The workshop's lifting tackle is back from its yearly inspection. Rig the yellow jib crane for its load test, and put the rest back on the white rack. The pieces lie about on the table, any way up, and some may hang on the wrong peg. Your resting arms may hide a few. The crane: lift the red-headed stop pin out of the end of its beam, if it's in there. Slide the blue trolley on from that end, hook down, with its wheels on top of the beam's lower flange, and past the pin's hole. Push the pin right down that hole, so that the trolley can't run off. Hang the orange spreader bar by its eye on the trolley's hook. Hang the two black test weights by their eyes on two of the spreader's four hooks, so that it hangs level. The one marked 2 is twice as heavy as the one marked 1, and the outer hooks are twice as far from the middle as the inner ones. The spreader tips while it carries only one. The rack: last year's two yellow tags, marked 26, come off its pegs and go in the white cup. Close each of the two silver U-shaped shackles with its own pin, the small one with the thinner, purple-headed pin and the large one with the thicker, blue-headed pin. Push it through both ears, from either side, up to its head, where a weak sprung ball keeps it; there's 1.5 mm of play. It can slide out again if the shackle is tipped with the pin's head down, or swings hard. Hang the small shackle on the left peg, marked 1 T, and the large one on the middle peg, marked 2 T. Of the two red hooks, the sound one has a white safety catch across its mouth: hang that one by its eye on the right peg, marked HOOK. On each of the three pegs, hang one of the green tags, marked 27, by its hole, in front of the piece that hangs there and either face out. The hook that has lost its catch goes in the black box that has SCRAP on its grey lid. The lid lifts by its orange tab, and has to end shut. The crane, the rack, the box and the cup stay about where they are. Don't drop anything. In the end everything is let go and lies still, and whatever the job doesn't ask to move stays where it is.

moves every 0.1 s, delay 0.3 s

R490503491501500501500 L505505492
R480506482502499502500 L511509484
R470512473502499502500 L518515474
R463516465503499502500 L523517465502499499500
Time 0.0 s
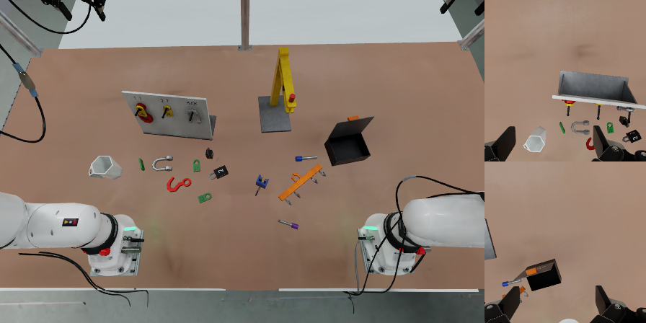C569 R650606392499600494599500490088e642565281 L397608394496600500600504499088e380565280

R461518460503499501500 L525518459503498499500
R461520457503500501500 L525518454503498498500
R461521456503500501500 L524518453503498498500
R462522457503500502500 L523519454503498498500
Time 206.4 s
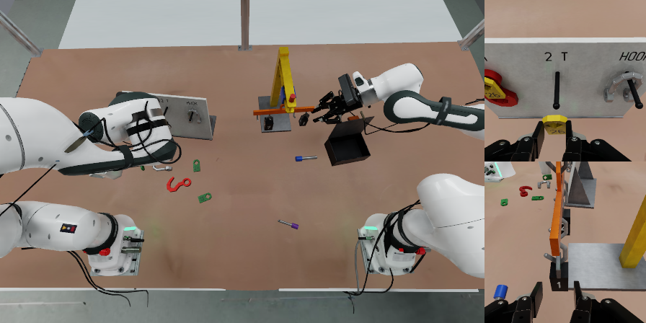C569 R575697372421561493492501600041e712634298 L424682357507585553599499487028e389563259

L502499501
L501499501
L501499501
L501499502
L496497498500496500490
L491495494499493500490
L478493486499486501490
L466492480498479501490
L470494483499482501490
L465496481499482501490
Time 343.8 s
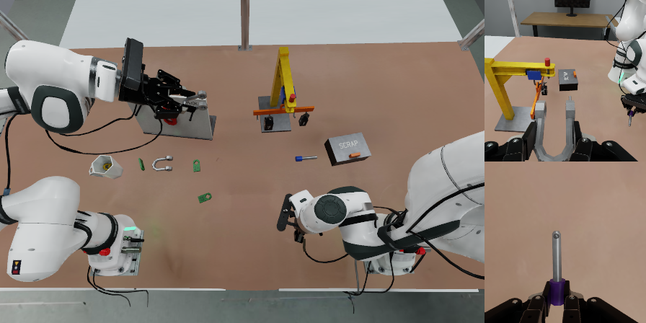C569 R555720264501600499533501594018e628565273 L471626339585552507510498400046e313596277

L498501500
L498501500
L498501500
L498501500
L498501500
L498502500
L498502500
L498502501
hold
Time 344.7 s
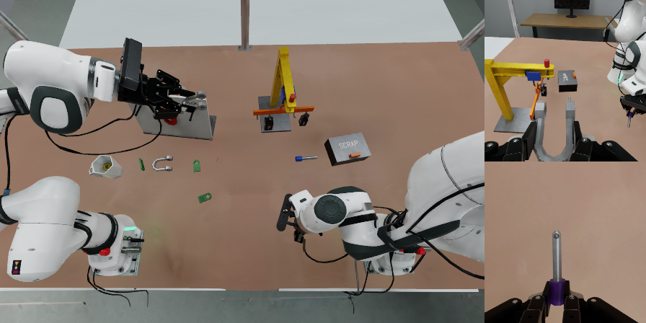C569 R555720264500600499533501594018e628565273 L470625339585551507510498400046e313596276

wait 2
R490497499499503502490
R480494498498505505490
R462483499497509510490
R449474501496511514490
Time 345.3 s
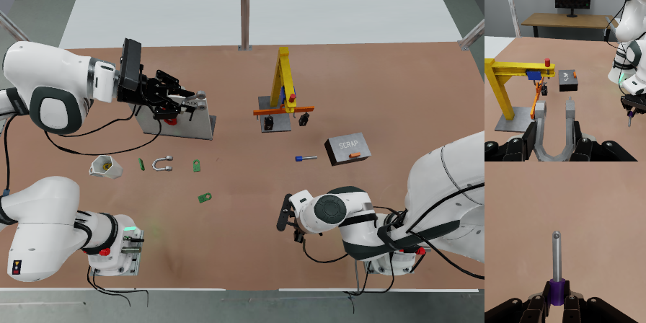C569 R554720264500600499534501594018e628565273 L470625339585552507510498401046e313596276

R442466503494514516490
R440461503493516516490
R442456503491516517490
R443452503490516517490
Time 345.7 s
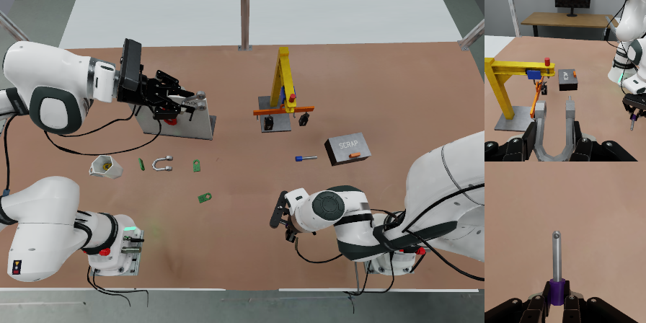C569 R541714265489599497542508590018e628565273 L470626339585552507510498401046e313596276

R446449503488516517490
R448446504487517517490
R451443506486517517490
R453441508486517518490
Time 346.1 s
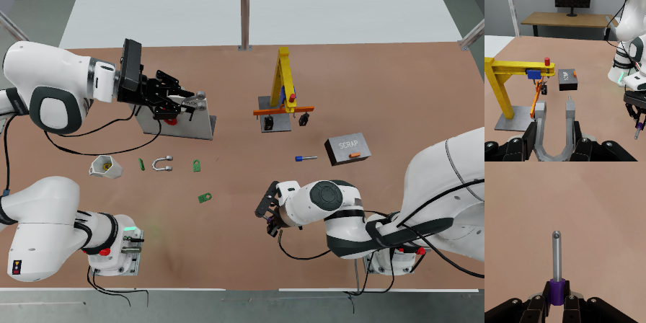C569 R523702268472596495553520582018e628565274 L470626339585552507510498401046e313596276

R455439511485516517490
R457438514485516517490e519506531
R460437517484516517490
R462436519483516517490
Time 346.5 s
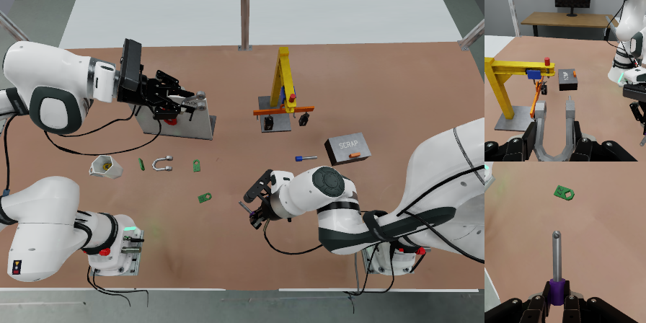C569 R508687271456589492561537570018e631565278 L470626339585552507510498401046e313596276

R465436521483515517490
R467435523482515517490
R470434526482515517490
R472434528482515517490
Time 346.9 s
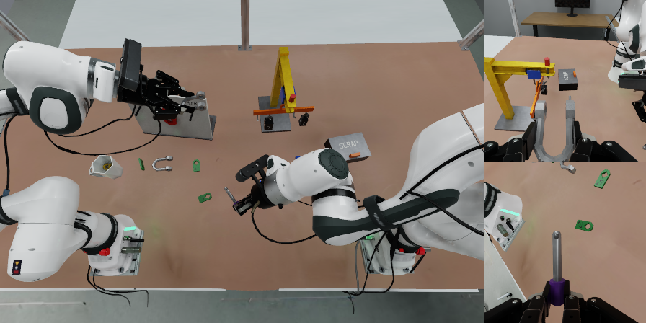C569 R495670277440580490564554555018e634566283 L470626339585552507510498401046e313596276

R475434531481515516490
R477435534481515516490
R480435537480514516490
R483435539480514517490
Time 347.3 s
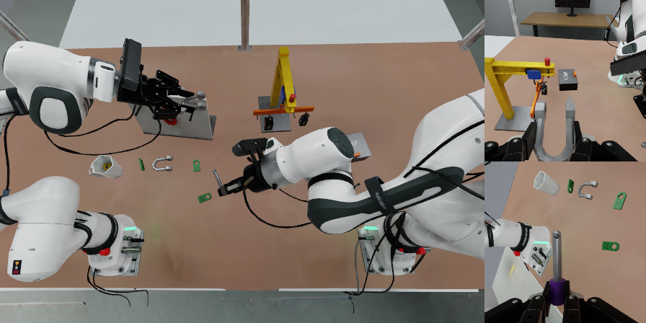C569 R486654284428569490561569539018e636568288 L470626339585552507510498401046e313596276

R488443536481512515490
R492451533483510514490
R495460528485508511490
R497466524487507510490
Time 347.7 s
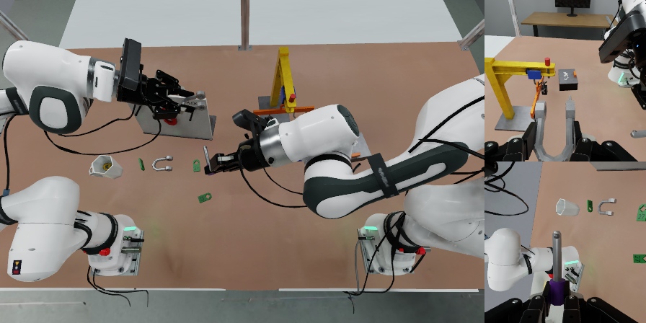C569 R478634296417555493553583517018e638570294 L470626339585552507510498401046e313596276

R499477523490505507490
R500485522492503505490
R501491523494502503490
R501494524495501503490
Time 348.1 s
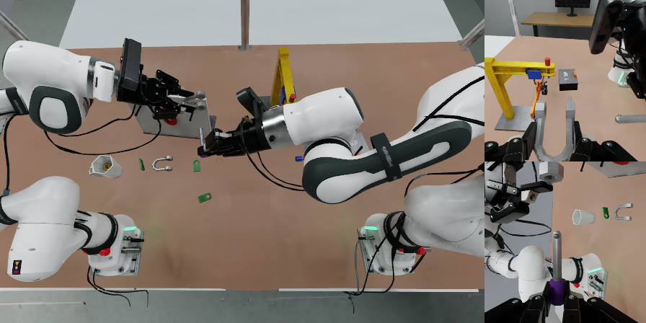C569 R476625303412547494546588506018e640572298 L470626339585552507510498401046e313596276

R502495518496500503490
R502496517496499502490
R502496515497499502490
R502496515497498502490
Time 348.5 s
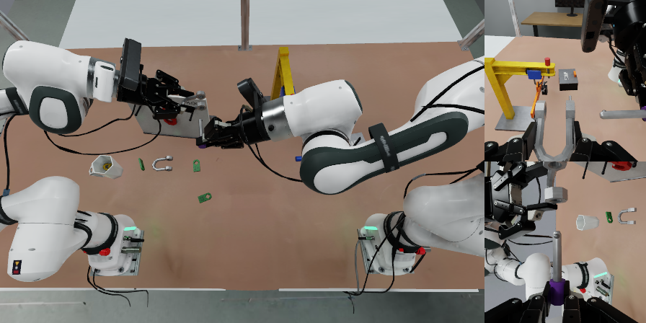C569 R476624308411545495545589503018e640573300 L470626339585552507510498401046e313596276

R503496512498498502490
R503497512498498502490
R503497513498498501490
R503497512498498501490
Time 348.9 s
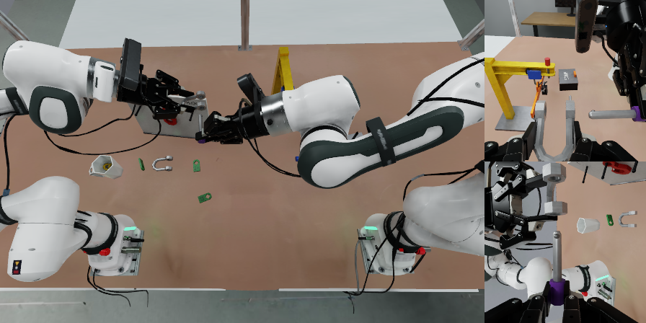C569 R475624311411545495545589502018e640574301 L470626339585552507510498401046e313596276

R503497511498498501490
R503497511498498502490
R504498509498498502490
R504498509498498502490
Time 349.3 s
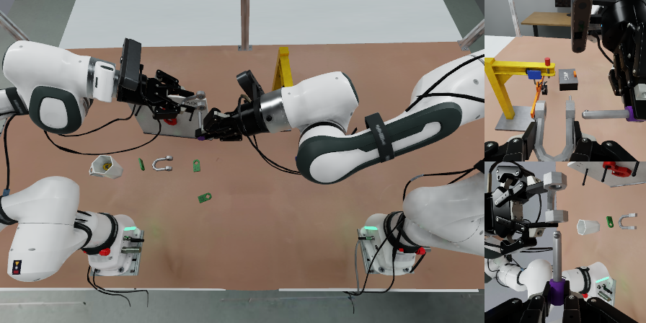C569 R475624313411545496545589501018e640574302 L470626339585552507510498401046e313596276

R504498507498498502490
R504498507498498501490
R504498506498498501490
R504498506498498501490
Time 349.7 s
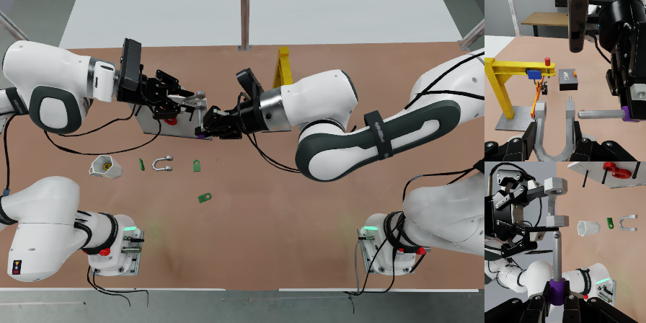C569 R475624314411545496545589501018e639575303 L470626339585552507510498401046e313596276

R504498506498498501490
R505498506498498502490
R505498506498498502490
R505498506498498502490
R505498506498498502490
R505499506498498501490
R504499505498498501490
R504499504
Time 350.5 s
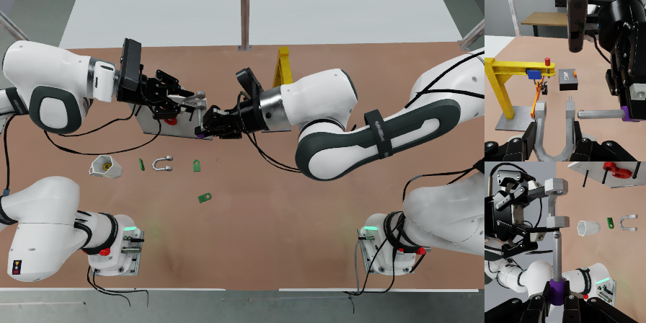C569 R475623314411545495545589501018e640575303 L470626339585552507510498401046e313596276

R503498502
R502499502
R502499502
R502499502
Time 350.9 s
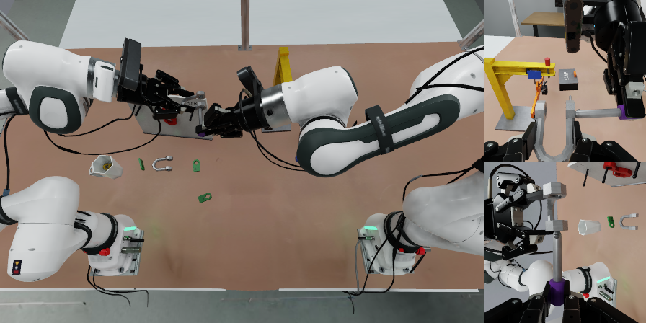C569 R475623315410544494544590500018e641576305 L470626339585552507510498401046e313596276

R502499502
R502499502
R502499502
R502499502
R502499502
R502499502
R502500502
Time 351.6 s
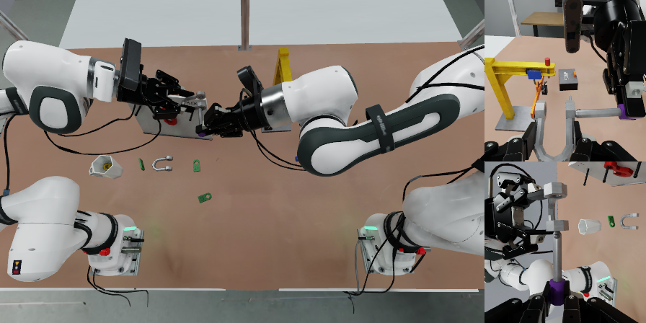C569 R475623315410544493544590501018e641577306 L470626339585552507510498401046e313596276

R502500502
R502501502
R502501502
R501501502
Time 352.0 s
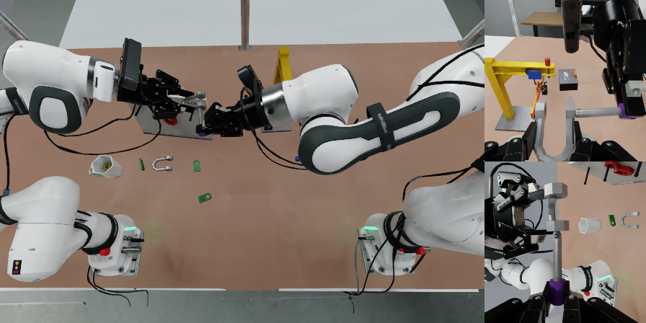C569 R475623315410543492544590501018e641577307 L470626339585552507510498401046e313596276

R502501501502501500490
R503502499503502500490
R503503499504502500490
R504503498504503500490
R504504498504503500490
R504504498504503500490
R504505498504503500490
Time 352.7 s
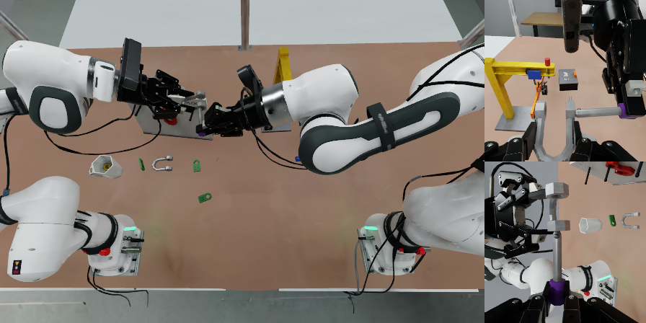C569 R475623315410543492543590501018e642577307 L470626339585552507510498401046e313596276

R504505499504503499490
R504505499504503499490
R504505499504503499490
R504505499504503499490
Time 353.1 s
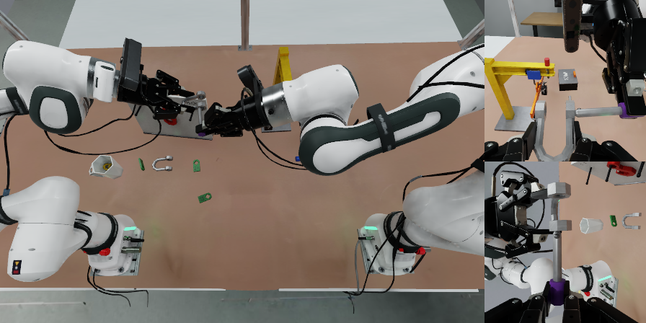C569 R475622315410543493543590502018e642577307 L470626339585552507510498400046e313596276

R504506499504503499490
R504506499504503499490
R504506499504503499490
R503505500503503499490
R503504500503503499490
R502504501503503499490
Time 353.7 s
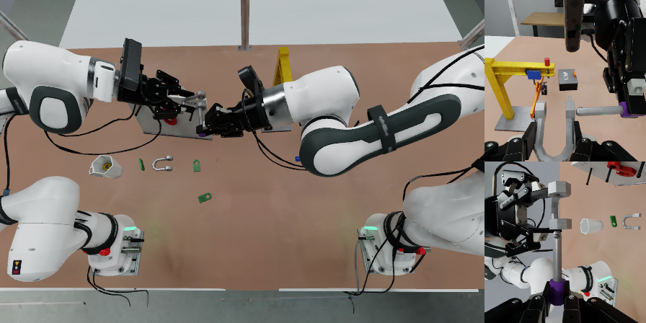C569 R476623314410543493543590503018e642577306 L470626339585552507510498400046e313596276

R502504501502503499490
R502505500502503499490
R502504500502502499490
R502504500502502499490
R502504500502503499490
R502504500502503499490
R502504500502503499490
R502504501502503499490
R502505500502503499490
R502505500502503499490
R502504500502502499490
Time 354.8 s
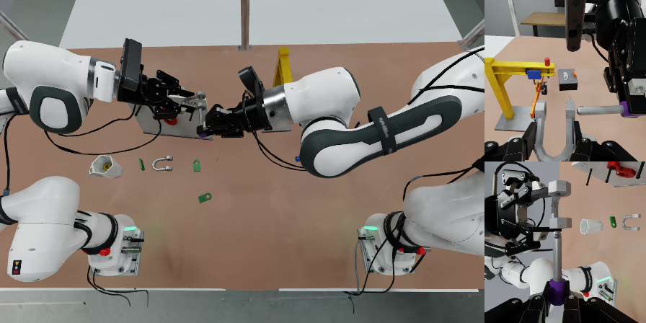C569 R476623314410543494543590503018e642576305 L470626339585552507510498400046e313596276

R502503500
R501503500
R501503500
R501503500
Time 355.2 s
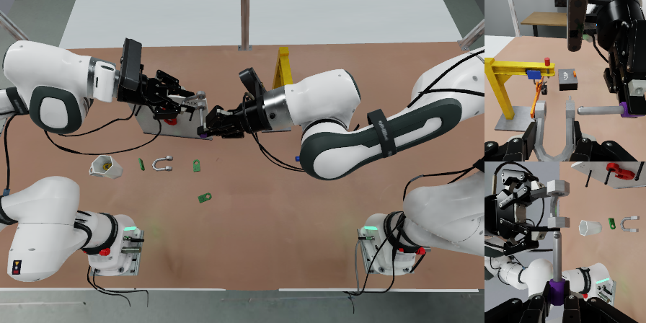C569 R476623314410543495543590504018e641576305 L470626339585552507510498401046e313596276

R501503500
R501502501
R501502501
hold
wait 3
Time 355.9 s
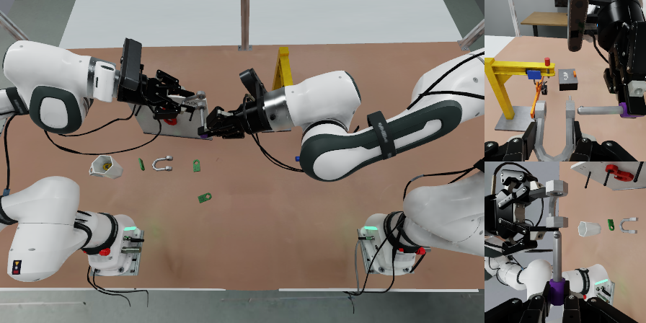C569 R476624314410544496544590505018e641575304 L470626339585552507510498401046e313596276

hold
hold
hold
hold
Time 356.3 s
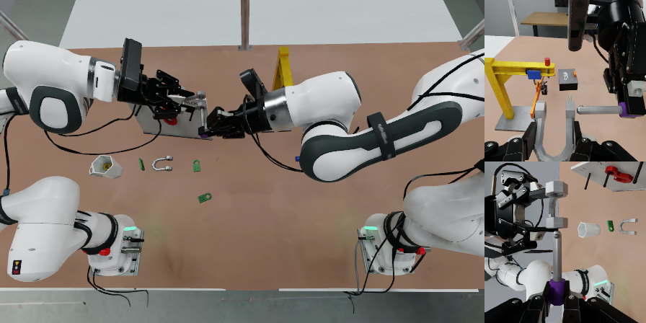C569 R477624314410544496544590505018e641575303 L470626339585552507510498401046e313596276

hold
hold
hold
R500500501
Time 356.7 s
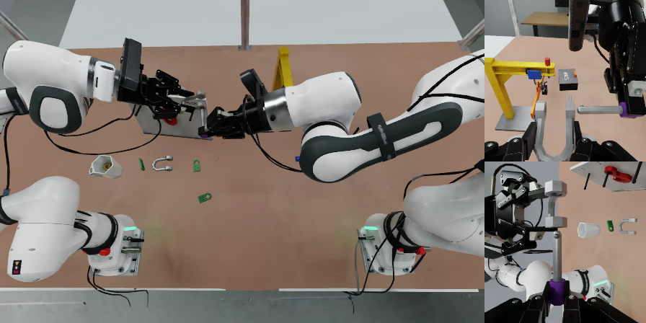C569 R476624314410544497544590505018e641575303 L470626339585552507510498401046e313596276

R499500502
R499500503
R499499504
R499499506
R499499506
R498499506
R498499505
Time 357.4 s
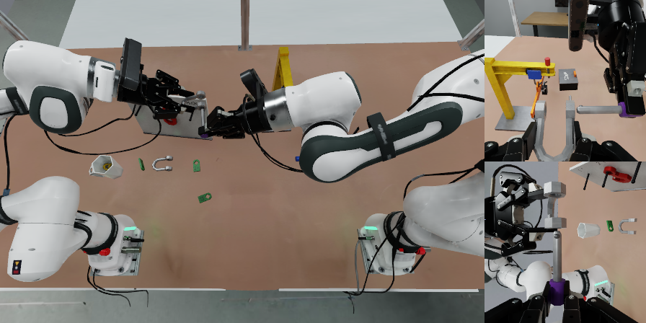C569 R477624315410544497544590504018e641575303 L470626339585552507510498401046e313596276

R498499504
R497499504
R497499504
R497499504
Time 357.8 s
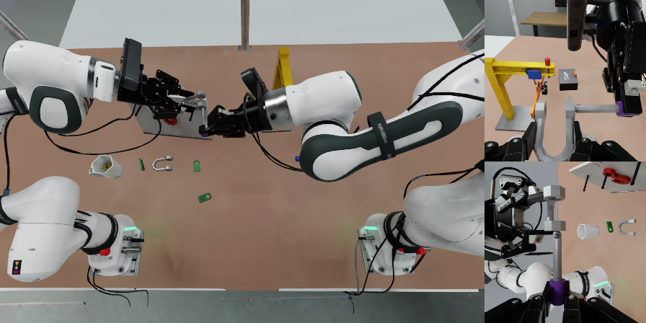C569 R477624316410544497544590504018e641575303 L470626340585552507510498401046e313596276

R497499504
R497499504
R497499503
R497499503
R497499503
R498499502
R498499502 L501500498
R498499502 L501500498
R498499502 L501500498
R498499502 L501500498
R498500502 L501500498
R498500501 L501500498
L501500498
L501499498
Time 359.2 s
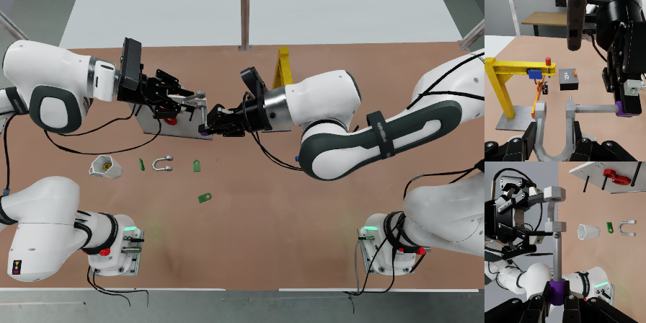C569 R476624316410544497544590504018e641575303 L470626340585552508510498401046e313596276

L501499498
L500500498
R500500500
R500500501
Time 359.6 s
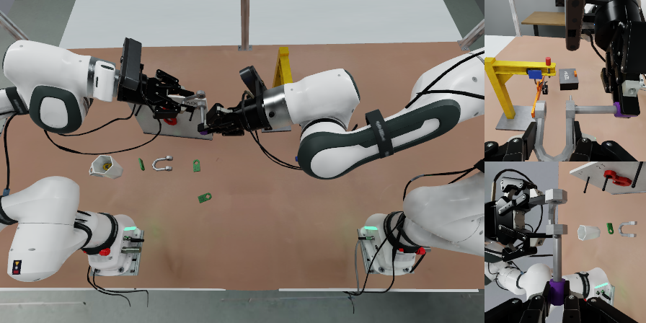C569 R476624317410544497544590504018e641575303 L470626340585552508510498401046e313596276

R500500502
R500500504
R500500505
R500500505
R500500506
R500500507
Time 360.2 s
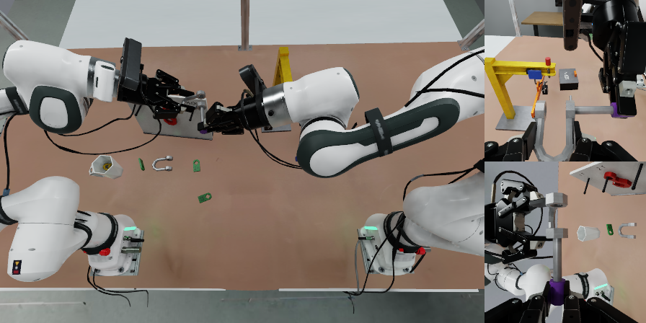C569 R476624318410544498544590505018e641575304 L470626339585552508510498401046e313596276

R500499509
R500499510
R500499511
R500499511
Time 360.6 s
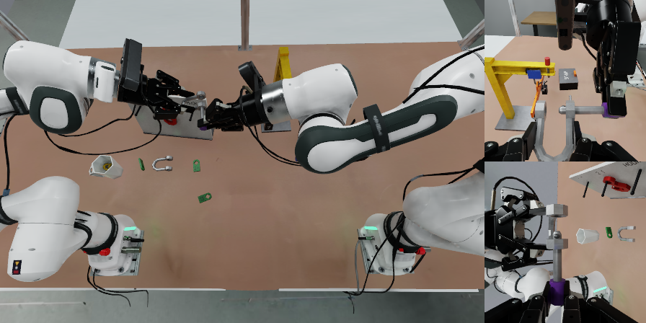C569 R476624321411545498545589505018e640576304 L470626339585552507510498401046e313596276

R500499512
R500500512
R500500508
R500500507
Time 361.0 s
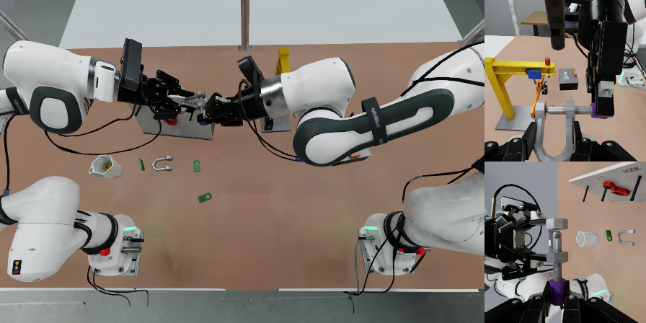C569 R475624325411545498545589505018e640577306 L470626339585552508510498401046e313596276

R500500506
R500500506
R500500506
R500500506
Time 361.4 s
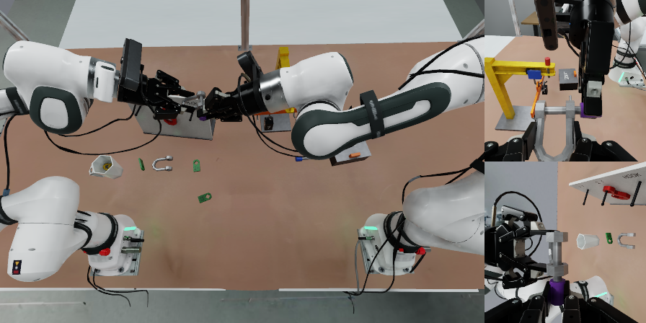C569 R475624328411545498545589504018e640578307 L470626339585552508510498401046e313596276

R501500505
R501500505
R501500505
R501500505 L501499498
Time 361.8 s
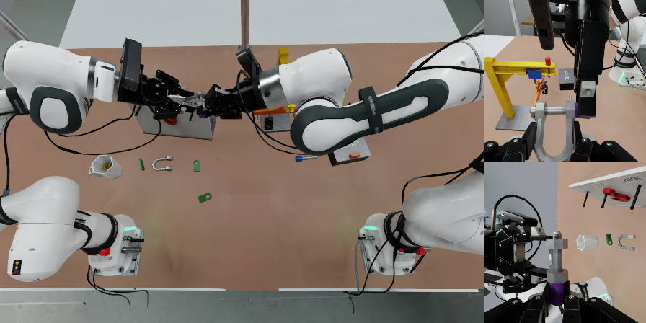C569 R474624330411545498545589504018e640578308 L470626340585552508510498401046e313596276

R502500505 L501499498
R502500505 L501499498
R502500504 L501499498
R502499504 L501499498
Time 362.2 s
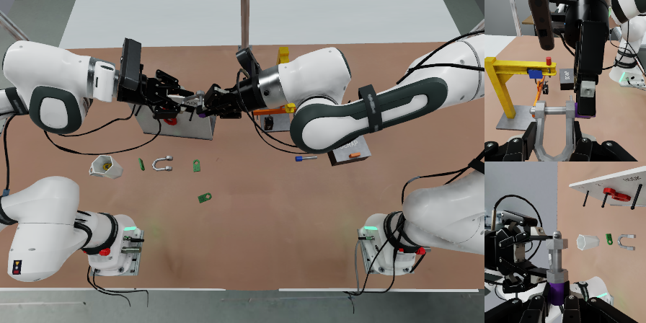C569 R474624330411545497545589504018e640579309 L470626340585552508511498401046e313596276

R502500504 L501499498
R502500504 L501499498
R502499504 L501499498
R502499504 L501499498
R502499504 L501499498
R502499504 L501499498
R502499504 L501499498
R502499504 L501499498
R502499504 L501499498
R501499505 L501499498
R501500505 L501499498
R501500505 L501499498
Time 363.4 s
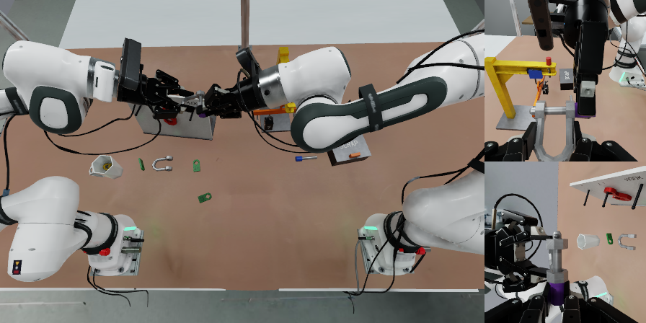C569 R474624330410544496544590505018e640580310 L470626340585552508511498401046e313596276

R501500505 L501499498
R501500505 L501499498
R501500505500501500514 L501499498
R501500505500501500512 L501499498
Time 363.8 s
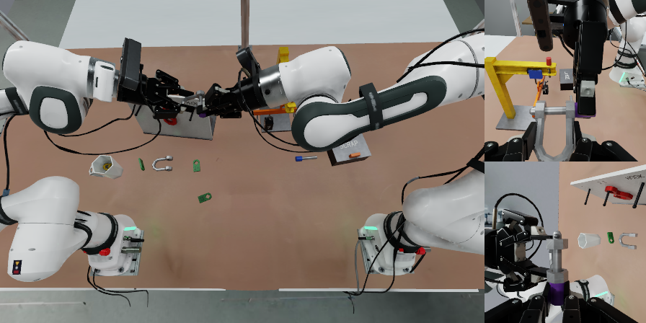C569 R474624330410544495544590505018e641581311 L470626340585552508511498401046e313596276

R501500505500501500512 L501499498
R501500502500501501506
R500498501 L501501497
R500498501 L501501498
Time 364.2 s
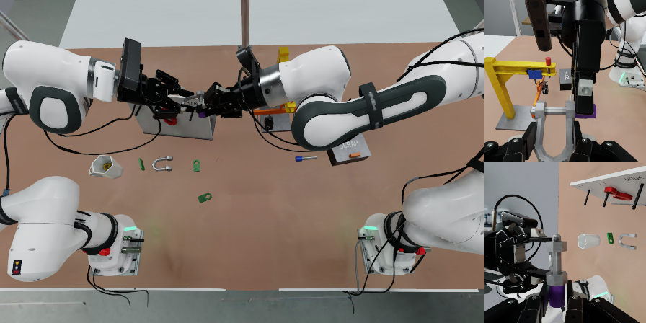C569 R475624331410544496544590504027e641581311 L470626340585552508510498401046e313596276

R500498501 L501501498
R500498501 L501501498
R500498501 L501501498
R500498501 L501501498
R500498501 L501501497
R504497502 L501501498
R507495502 L501501498
R515491502 L501501498
R522488502 L501501498
R523489503 L501502498
R524493498
R520497485 L496501506
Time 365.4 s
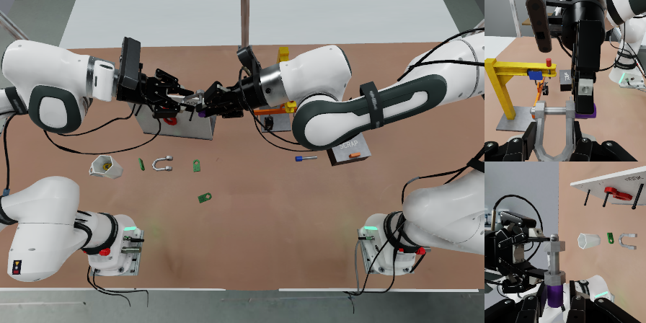C569 R476622332410543496543590504030e643581311 L470625339585552507510498400046e313596276

R516500476499496498500 L495500509
R514501474499496498500 L495500509
R511503474499496497500 L495500509
R510504475499496497500 L495500509
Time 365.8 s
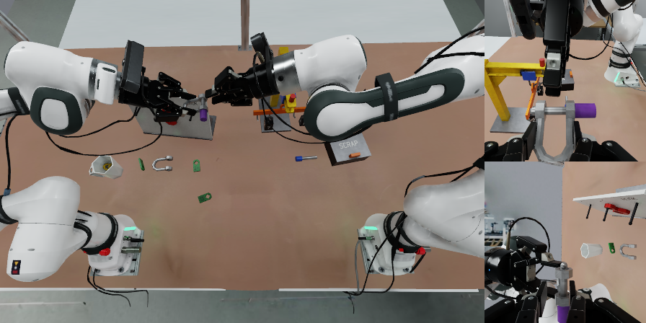C569 R482619338409542500542591504030e648580310 L471626337585552505508497400046e313597277

R510504476498496497500 L495500509
R511503476498496497500 L495500509
R511503476498496497500 L496500508
R509504476498496497500 L498500505
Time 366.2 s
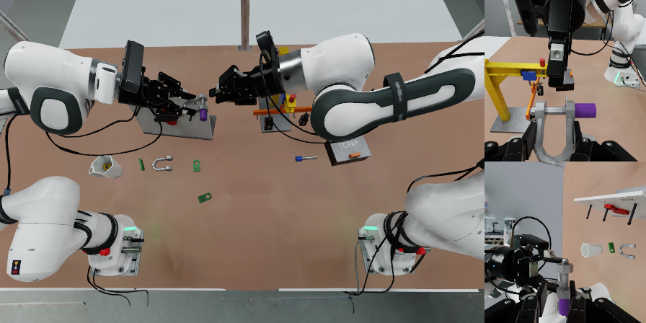C569 R484617337409541501541591504030e651580309 L471626337585552506508497400046e312597277

R506506476498496497500 L500500503
R504507476498496498500
R503508476498496498500
R503507476498496498500
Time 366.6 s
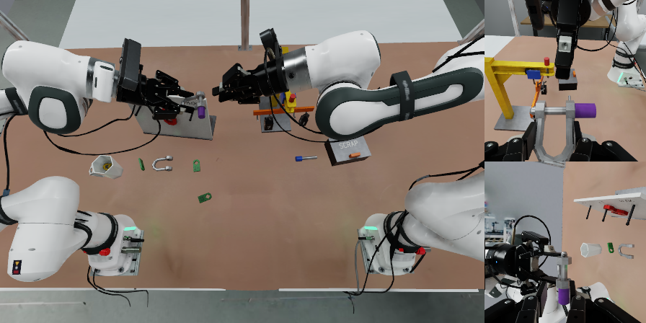C569 R486616338409542501542591505030e653579308 L470626339585552507510497401046e312597276

R503507476498496498500
R502506477498496498500
R502507477498497497500
R502507477498497497500
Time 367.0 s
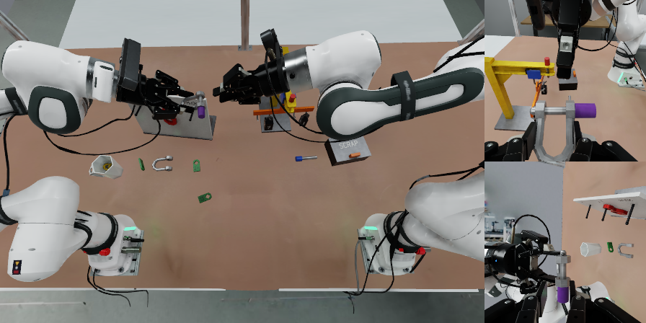C569 R487616337409542500542591505030e653580308 L470626339585552507510498401046e312597276

R502507477498497497500
R502507477498497497500
R502507477498497497500
R502507477498497497500
R502506480498497498500
R502504488
R502503495
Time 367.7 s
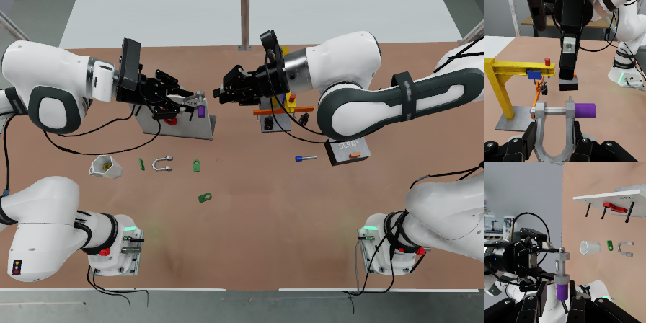C569 R487617335409542498542591504030e653580308 L470625339585552507510498401046e312597276

R502501499
hold
hold
hold
